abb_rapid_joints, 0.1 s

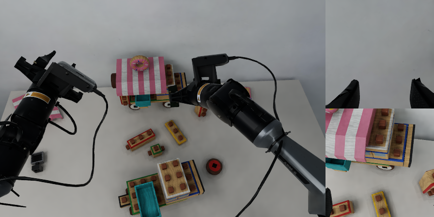R joints 34 95 -86 -17 44 32, 413 -74 259, 65 21 -73, 20 -97 -10, 90. L joints -9 75 -64 38 6 2, 432 236 367, 97 -9 -21, -21 -71 -67, 45. Camera 14 15 800, 54 -3 -84, -5 -100 0
T_ROB_R: MoveAbsJ [34.2,94.5,-86.1,-16.9,43.7,32.3], vmax, fine, tool0;
T_ROB_R: g_MoveTo 90.2;
T_ROB_L: MoveAbsJ [-8.8,74.7,-63.6,38.2,6.3,2.1], vmax, fine, tool0;
T_ROB_L: g_MoveTo 44.8;

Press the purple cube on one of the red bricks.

T_ROB_R: MoveAbsJ [32.6,92.4,-85.4,-16.4,45.1,31.6], vmax, fine, tool0;
T_ROB_R: g_MoveTo 91.2;
T_ROB_L: MoveAbsJ [-9.9,77.6,-66.1,28.9,13.0,10.7], vmax, fine, tool0;
T_ROB_L: g_MoveTo 45.5;
